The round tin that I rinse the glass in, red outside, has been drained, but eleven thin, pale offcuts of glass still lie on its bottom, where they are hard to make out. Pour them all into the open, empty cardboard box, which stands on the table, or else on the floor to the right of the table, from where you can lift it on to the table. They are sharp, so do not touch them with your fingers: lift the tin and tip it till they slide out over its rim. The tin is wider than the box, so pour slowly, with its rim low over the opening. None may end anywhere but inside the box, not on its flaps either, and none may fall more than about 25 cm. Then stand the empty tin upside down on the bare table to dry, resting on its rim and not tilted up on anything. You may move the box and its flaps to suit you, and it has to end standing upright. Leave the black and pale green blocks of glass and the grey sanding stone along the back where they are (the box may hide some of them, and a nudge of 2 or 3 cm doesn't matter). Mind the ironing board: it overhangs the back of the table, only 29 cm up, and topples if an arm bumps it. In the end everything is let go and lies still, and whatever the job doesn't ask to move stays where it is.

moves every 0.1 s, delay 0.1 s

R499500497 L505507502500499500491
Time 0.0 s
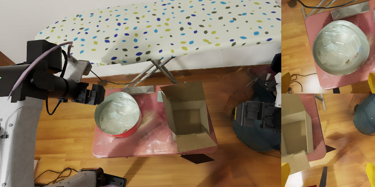C558 R575606291508589545598500482094 L443606318509589544598500479094

R498499493501501501500 L511513504499498501491
R496499488 L518522506499496502486
R493498482503501502500 L523525507500494502490
R492495477505502503500 L526532507502491502485
R490493475506502503500 L528534507504488503490
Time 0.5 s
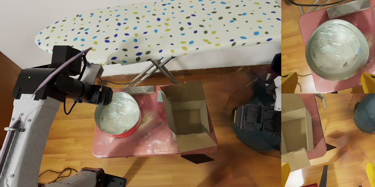C558 R575607288508589544598501481094 L450615321508590542598502478074

R489494475506502503500 L529537506506485503486
R488495475506502504500 L529538507508483502490
R488496475506502504500 L528538507510481501485
R487496476507502503500 L528538507512480500490
R487496477507502503500 L527538507514479499486
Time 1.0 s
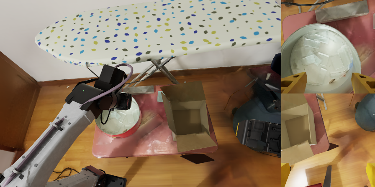C558 R572605278508587550597505477094 L467633325501587550599506489051

R488496477507503502500 L524540507514479498490
R489497479506503502500 L520536505514480496495
R489498481506503502500 L517532505514481495500
R491498485505502502500 L513524504513483495500
R492499488504502502500 L509519503512485496500
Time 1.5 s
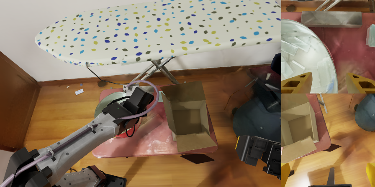C558 R568604269510583556596507473094 L480650327495576565600500507040

R494499494503501502500 L503509502508489497500
R495500497 L498502502505492499500
R496500498 L497498503504495500500
R497500498 L498498502503497500500
R497500499 L499499501502498500500
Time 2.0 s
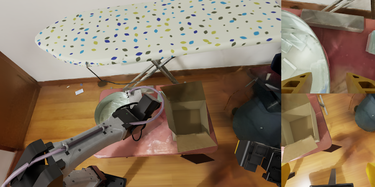C558 R567603267510581557596508472094 L482653327491572569599496517040

R497500499
R497500499
R498500499
hold
hold
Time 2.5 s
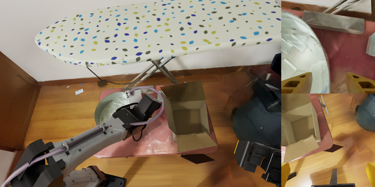C558 R567604267509581558595509472094 L481653328490571570598496518040

hold
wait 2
L501506503
L500513505
L499519506
L497519506
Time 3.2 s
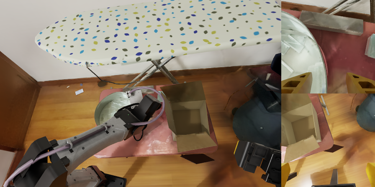C558 R566604267509581558595510472094 L482655329491570571598495518040

L497513504
L496511505
L497510505
L496510505
L496511504
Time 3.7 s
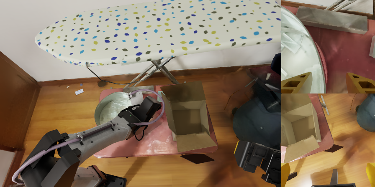C558 R566604267509581558595510472094 L482660331490569571598495519040

L497510504
L498508503
L498507503
L498507504
L497506503499501501483
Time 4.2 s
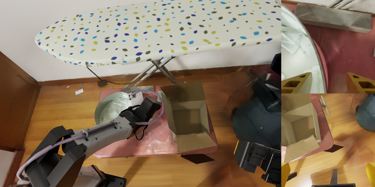C558 R566604267509581558595510472094 L482663332490569571598495519040

L497505501498501501483
L498502501498501501492
L498501501
L498501502
L498501502
L499500501499501500476
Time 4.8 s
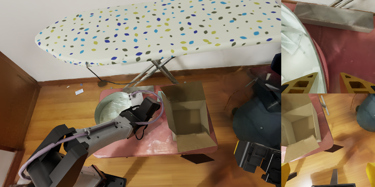C558 R566604267509581558595510472094 L481665332489570571598496519024

L500500501499501500476
L501499500500501499492
L501499500500500500494
L501499500500500500494
L501499500500500500494
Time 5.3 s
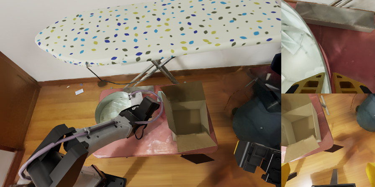C558 R566604267509581558595510472094 L481665332489570570598496519007

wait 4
L501490500500501501494
L502481499500501502494
L505466498502502500494
L507453498504501497494
L515437498508501493494
L522424500512501488494
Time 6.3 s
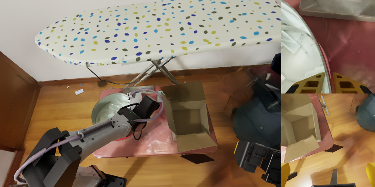C558 R566604267509581558595510472094 L480662328487576563599503517007

L525416497514500484494
L525415492514500482494
L526416489513500480494
L527415487512500479494
L528415486511501477494
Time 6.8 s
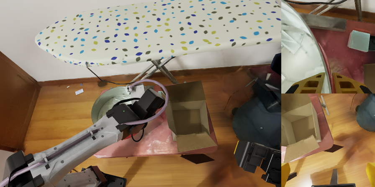C558 R566604267509581558595510472094 L489638322501574568599488512007

L530415486511501476494
L531416486510502474494
L532417487510502474494
L533417488509503473494
L534417490508503472494
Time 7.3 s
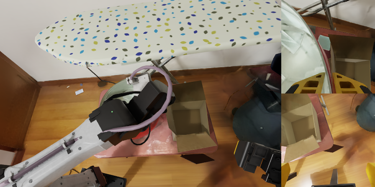C558 R566604267509581558595510472094 L502612316522566571593464505006

L536422492507503472494
L539429492506504474494
L542437494505505475494
L544439495505505474494
L545444496505504474494
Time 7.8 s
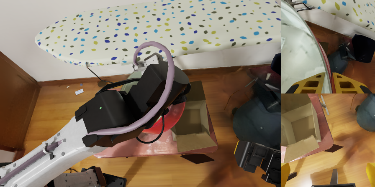C558 R566604267509581558595510472094 L518588313545552572578438496006

L545450496504504475494
L546461499503503476494
L546470501501502477494
L546482502500502479494
L545490503500501480494
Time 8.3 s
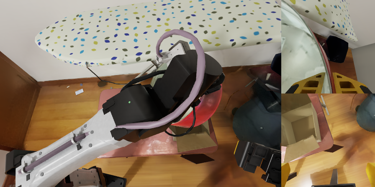C558 R566604267509581558595510472094 L538579314560537571560420491006

L542498503500501481494
L539508502499500483494
L535519502498499486494
L532525502497499486494
L523521502497497484494
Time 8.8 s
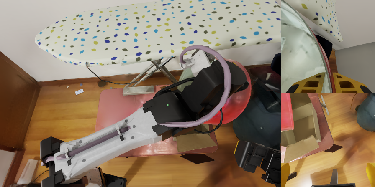C558 R566604267509581558595510472094 L556584317567523570542410490006

L514515502498496482494
L505503500498496485494
L500496498499497490494
L498490498500498493494
L498486497501498493494
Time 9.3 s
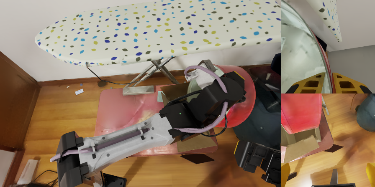C558 R566604267509581558595510472094 L561593318568517572532405493006

L498486497500499494494
L499487497500499494494
L499487497500499494494
L498489497501500495494
L498492498
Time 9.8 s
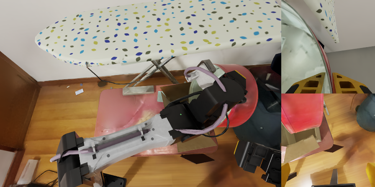C558 R566604267509581558595510472094 L562591318567515572528404493006

L497495499
L497494499
L497494499
L497495499
L497495499
L497494499
L498494499
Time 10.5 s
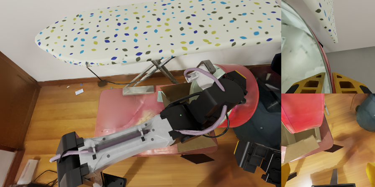C558 R566604267509581558595510472094 L561591318568514572527404493006

L499495500
L500498500
hold
hold
L502507501499499495494
L504514502497498489494
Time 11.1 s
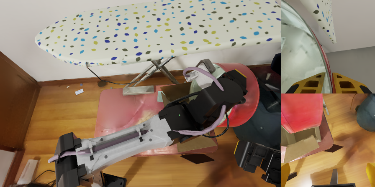C558 R566604267509581558595510472094 L561589318568512573525403492006

L503523503496498488494
L503531503494498489494
L499528502495498491494
L495525502496498492494
L491521501497498493494
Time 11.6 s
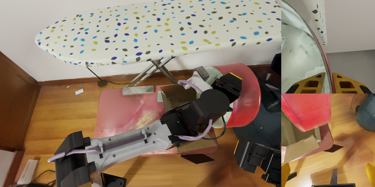C558 R566604267509581558595510472094 L561593318568500574506400494006

L487514501498498493494
L485506501498498493494
L484498500499499492494
L484495499500499492494
L484497501500499492494
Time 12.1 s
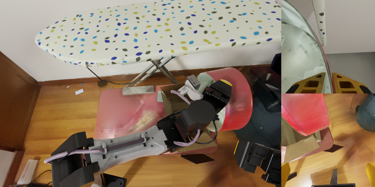C558 R566604267509581558595510472094 L556597317567494574497400494006

L485500502499499493494
L486503504498499494494
L486503504498499494494
L487501503499499493494
L487501503499499493494
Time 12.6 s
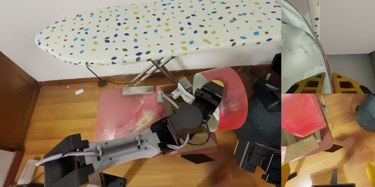C558 R566604267509581558595510472094 L551596316565487575488401493006

L487502503498499494494
L486503503498499494494
L486502504498499493494
L486502504498500493494
L487504504498500493494
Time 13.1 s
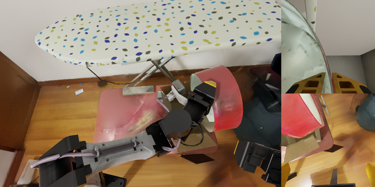C558 R566604267509581558595510472094 L546596316563481575480402493006

L487505503498500493494
L489505502498501493494
L489507503497501494494
L489508504497501494494
L489508503497501494494
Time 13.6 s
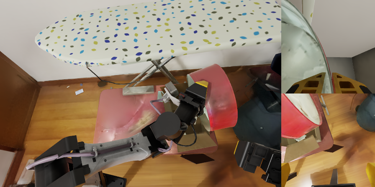C558 R566604267509581558595510472094 L540596316560475576470405493006

L490508503497501494494
L490509502497501494494
L490510503497501494494
L489511504497502495494
L489512504497502495494
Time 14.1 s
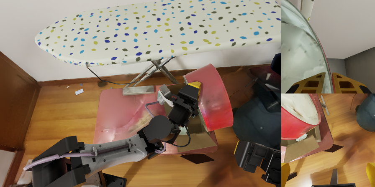C558 R566604267509581558595510472094 L535596316558470576461408494006

L489512503497502494494
L490512502497503493494
L490513502496503493494
L489515503496503493494
L489515503496504493494
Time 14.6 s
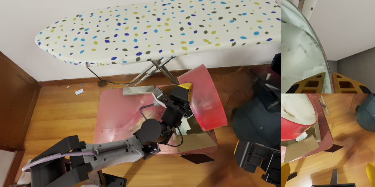C558 R566604267509581558595510472094 L529598317554465577452413495006

L489516504496504492494
L491516504496505493494
L492517503495505493494
L494519504495505495494
L495518504495505495494
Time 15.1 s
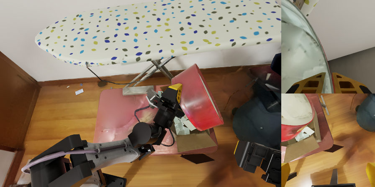C558 R566604267509581558595510472094 L522599317550460577440420497006

L497514504495505495494
L498512504496506496494
L501512503496505498494
L498507503497505498494
L496501501498505497494
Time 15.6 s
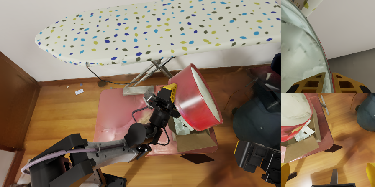C558 R566604267509581558595510472094 L519599318549458576434425500006

L496501501499505497494
L500503501499504499494
L504509501498504501494
L504510502498503501494
L504510502498503501494
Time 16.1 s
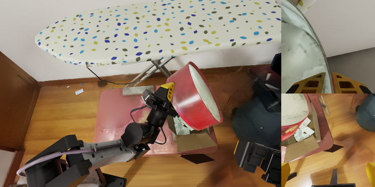C558 R566604267509581558595510472094 L517597318548455575431427501006

L504510502498503502494
L504509502498502502494
L504508501
L503507502
L503507502
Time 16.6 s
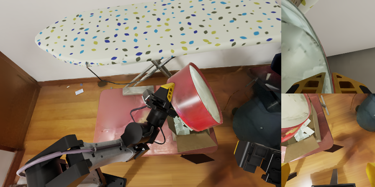C558 R566604267509581558595510472094 L517598318550456575431428503006

L502506502
L502505502
L501503501
hold
hold
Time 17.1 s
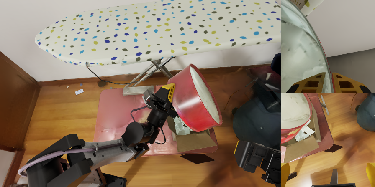C558 R566604267509581558595510472094 L518599318551457575432427504006

hold
L491491499503500499494
L483482497505501498494
L474471493509502498494
L467458487512503496494
L465453483515504496494
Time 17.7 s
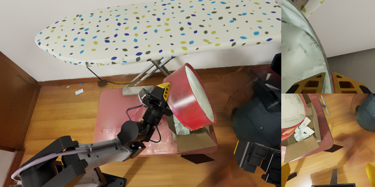C558 R566604267509581558595510472094 L513597319551456574433426502006

L466457482515505499494
L467464482515505502494
L467466480516505504494
L466468477517504505494
L466471475518504507494
